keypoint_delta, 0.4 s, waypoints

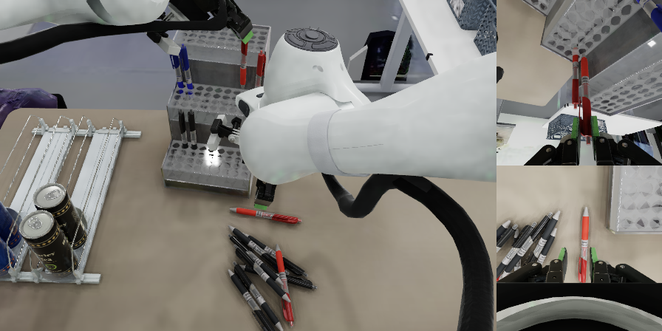R 41 642 471, -14 99 -1, 15 3 99, 29. L 3 423 665, 48 81 33, -58 1 82, 15. Camera 719, 2 76 65, 100 -2 0

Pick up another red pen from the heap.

R487536509531504507532501497 L501499502508500488490501513
